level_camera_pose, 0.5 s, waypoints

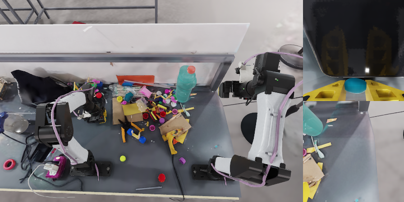R 335 590 377, 0 89 46, 100 2 -4, 94. L -288 879 395, 27 96 -1, -5 2 100, 19. Camera 892, -2 87 50, 100 2 0
R584648344500589546600502496094 L428720349527596499495502600019

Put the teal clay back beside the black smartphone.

L428713348526596499496502600032
